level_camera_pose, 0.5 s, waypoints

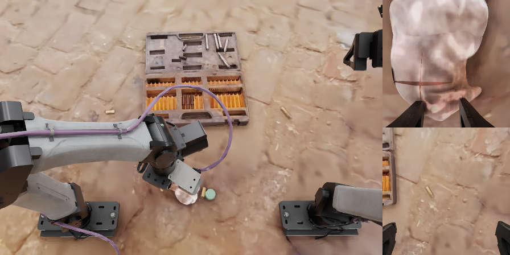R 377 422 363, -1 88 47, 100 1 -1, 90. L -65 680 189, -1 100 0, -43 -1 -90, 32. Camera 737, 0 90 44, 100 0 0
R594605341499588547600501499090 L484670297499600500457499410032

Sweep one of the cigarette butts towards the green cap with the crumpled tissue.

L483674298500600500457500410026
